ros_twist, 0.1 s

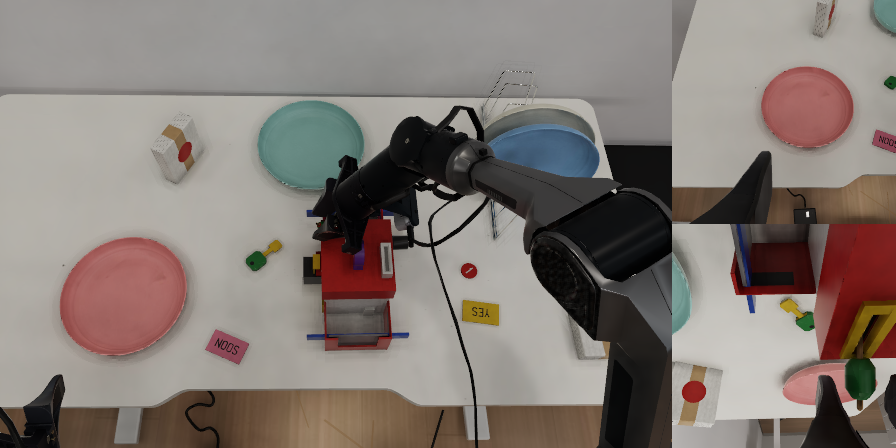R 347 3 153, -3 55 -84, -100 -1 2, 33. L 86 316 309, 75 3 -66, 2 -100 -2, 100. Camera -2 1 854, 44 -2 -90, -1 -100 2

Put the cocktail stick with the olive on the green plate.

right_twist: {linear: {x: 0.000, y: 0.000, z: 0.003}, angular: {x: 0.00, y: 0.00, z: 0.00}}
right_gripper: {position: 0.031}
left_twist: {linear: {x: 0.000, y: 0.000, z: 0.000}, angular: {x: 0.00, y: 0.00, z: 0.00}}
left_gripper: {position: 0.100}
